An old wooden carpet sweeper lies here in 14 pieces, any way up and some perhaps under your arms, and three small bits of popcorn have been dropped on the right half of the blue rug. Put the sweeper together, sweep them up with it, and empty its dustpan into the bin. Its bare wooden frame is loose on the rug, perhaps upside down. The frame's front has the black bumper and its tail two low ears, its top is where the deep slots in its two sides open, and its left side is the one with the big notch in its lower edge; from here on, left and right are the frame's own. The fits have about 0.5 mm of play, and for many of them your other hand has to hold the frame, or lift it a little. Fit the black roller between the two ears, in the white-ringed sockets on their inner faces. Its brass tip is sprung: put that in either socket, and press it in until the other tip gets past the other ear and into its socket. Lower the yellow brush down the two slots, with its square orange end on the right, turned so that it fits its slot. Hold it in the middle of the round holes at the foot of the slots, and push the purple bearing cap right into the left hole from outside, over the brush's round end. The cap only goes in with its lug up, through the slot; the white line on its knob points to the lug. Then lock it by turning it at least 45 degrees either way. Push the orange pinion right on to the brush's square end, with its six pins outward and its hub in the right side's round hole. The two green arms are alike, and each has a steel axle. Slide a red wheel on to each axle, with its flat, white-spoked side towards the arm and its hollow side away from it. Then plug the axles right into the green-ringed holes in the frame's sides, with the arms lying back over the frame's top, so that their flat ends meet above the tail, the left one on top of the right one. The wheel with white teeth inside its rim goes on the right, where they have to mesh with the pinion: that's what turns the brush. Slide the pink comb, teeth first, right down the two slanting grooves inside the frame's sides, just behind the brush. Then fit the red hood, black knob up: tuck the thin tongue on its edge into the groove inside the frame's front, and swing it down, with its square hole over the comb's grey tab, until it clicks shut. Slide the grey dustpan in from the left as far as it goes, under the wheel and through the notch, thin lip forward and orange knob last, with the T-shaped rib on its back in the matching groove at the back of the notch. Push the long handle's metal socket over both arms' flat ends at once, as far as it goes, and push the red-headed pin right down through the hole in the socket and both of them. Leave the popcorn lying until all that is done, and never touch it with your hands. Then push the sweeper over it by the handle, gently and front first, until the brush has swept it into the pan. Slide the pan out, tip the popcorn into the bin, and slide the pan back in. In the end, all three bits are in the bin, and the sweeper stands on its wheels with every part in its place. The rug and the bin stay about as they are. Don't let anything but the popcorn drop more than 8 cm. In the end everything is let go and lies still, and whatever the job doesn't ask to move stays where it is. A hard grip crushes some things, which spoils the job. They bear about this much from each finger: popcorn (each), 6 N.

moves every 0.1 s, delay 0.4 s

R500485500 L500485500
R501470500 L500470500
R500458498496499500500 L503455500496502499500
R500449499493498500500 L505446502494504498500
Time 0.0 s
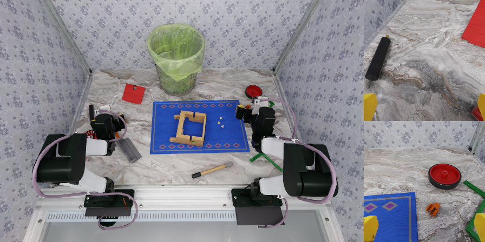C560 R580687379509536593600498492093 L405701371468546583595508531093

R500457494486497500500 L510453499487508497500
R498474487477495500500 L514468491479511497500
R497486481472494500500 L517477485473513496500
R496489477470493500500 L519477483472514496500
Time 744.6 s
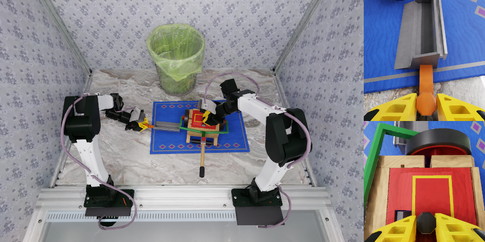C560 R523695365439579508513500599017 L453712365582557493489504401017

L499497497
L499498497
L499498498
L499498499
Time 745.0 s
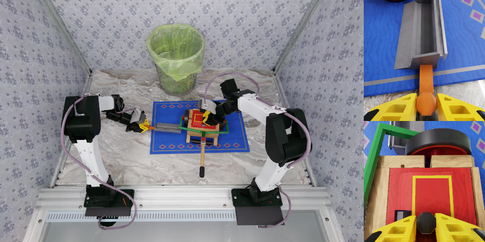C560 R523695365439579508513500599017 L454712363582556492489503401017

hold
hold
hold
L499499502
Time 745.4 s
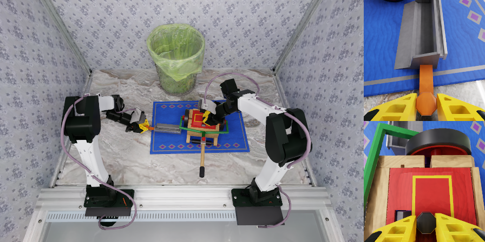C560 R523695365439579508513500599017 L454711362582556491489500401017

L499499502
L500499502
L500499502
L500499502
L500499502
L501500502
L503500502501500501490
L505500502
L506501502501500502490
L510501502
L512502502
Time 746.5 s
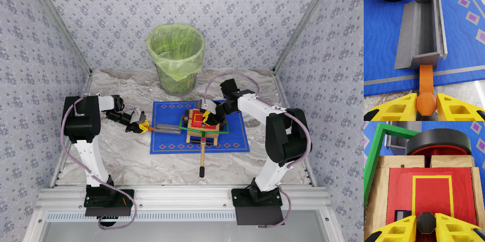C560 R523695365439579508513500599017 L454711362582557490489499401017

L510502502
L510503503503500499490
L510503504503500499490
L509503504504500499490
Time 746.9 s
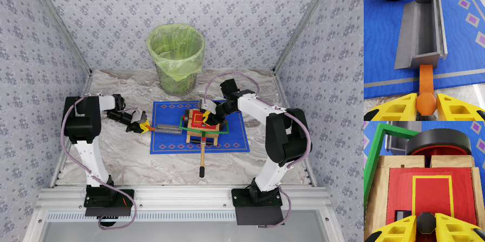C560 R523695365439579508513500599017 L456711361581558490489497401017

L510503504504501499490
L509503504504501499490
L509503505504501499490
L509503505504500499490
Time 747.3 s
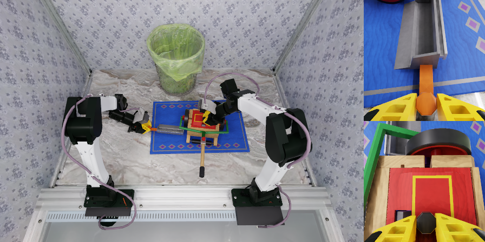C560 R523695365439579508513500599017 L458711361581558489489496401017

L507503505504500499490
L506503504504500499490
L505503505504501499490
L504503504504501499490
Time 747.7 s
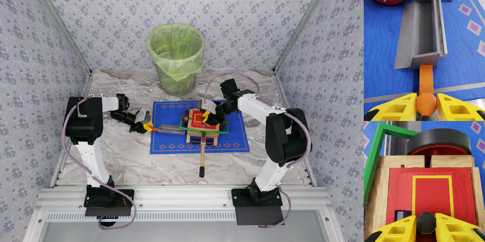C560 R523695365439579508513500599017 L460711361581558489489496401017

L504503505504501499490
L504503505504501499490
L503503504503501499490
L502502503
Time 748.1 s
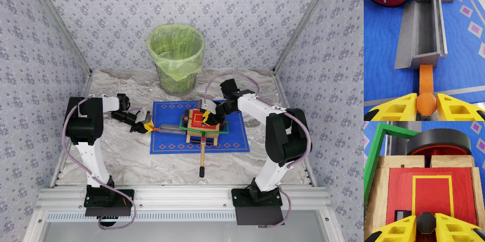C560 R523695365439579508513500599017 L460711361581558489490496401017

L500502502
L500502501
hold
L500502499
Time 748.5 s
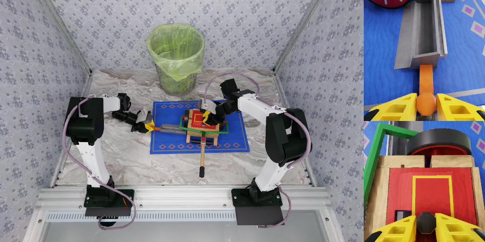C560 R523695365439579508513500599017 L461711362581558490489499401017

L500502499
hold
hold
hold
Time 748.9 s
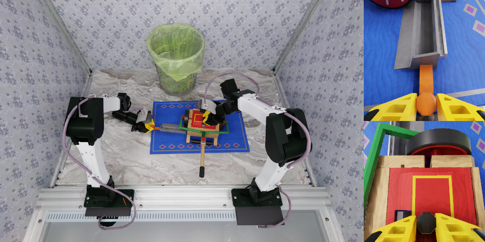C560 R523695365439579508513500599017 L461711362581559491489500401017

hold
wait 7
L500501500
L500500500
L501501501
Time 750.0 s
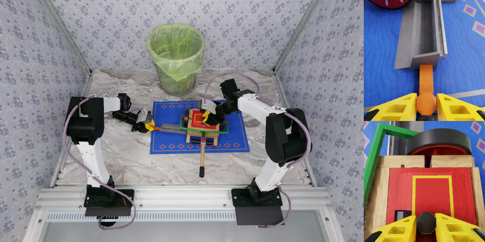C560 R523695365439579508513500599017 L461711362581558490488500401017

L501501501
L502500501
L503500501
L504500500
L506500500
L509500500
L511500500
L512500499
L510500499
L508500499
L508500499
L508500498
L508500499
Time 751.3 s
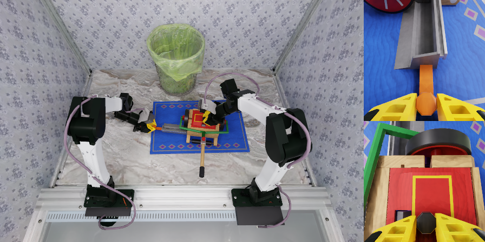C560 R523695365439579508513500599017 L464711362581557490488500401017

L508500498
L508500498
L508500498
L508500498
L508500498
L508500498
L508500498
L508500498
L508500498
L508500498
L508500498
L505500499500498502490
L502500500500497502490
L501500500500498503490
L499499500500498503490
L498499500500498503490
L498499500500498504490
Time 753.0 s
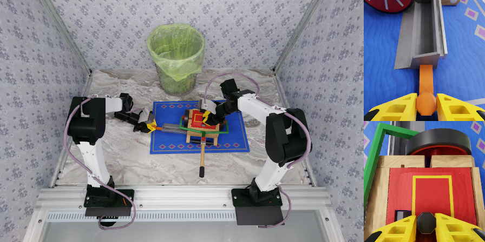C560 R523695365439579508513500599017 L464711362582557491488501401017

L500499499500499504490
L503499498500499503490
L505499498500499503490
L507499497500499503490
L509499497500499503490
L511499497500499503490
L512499497500500503490
L512499497500500503490
L511499497500500503490
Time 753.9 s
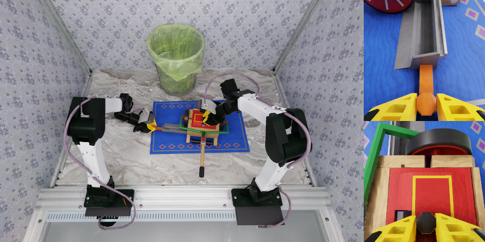C560 R523695365439579508513500599017 L464711362582557491489501401017

L511499497499500503490
L510499497499500503490
L509499497499499503490
L507499497499499503490
